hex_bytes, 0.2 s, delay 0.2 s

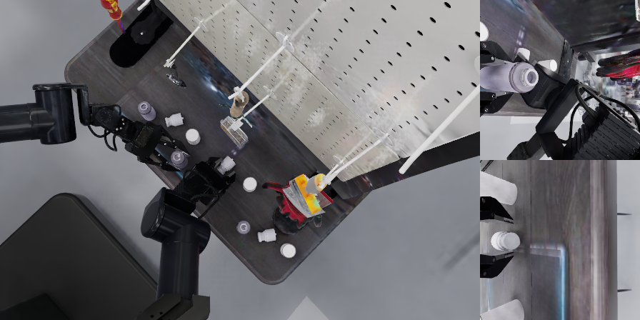R -25 1371 134, 40 83 39, -70 1 71, 38. L -126 1306 150, 76 50 -41, -48 1 -88, 32. Camera 1401, 1 99 11, 100 -1 0

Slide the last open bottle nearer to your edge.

7ED7EE764800800800A317E97F08388C27FD792FFF
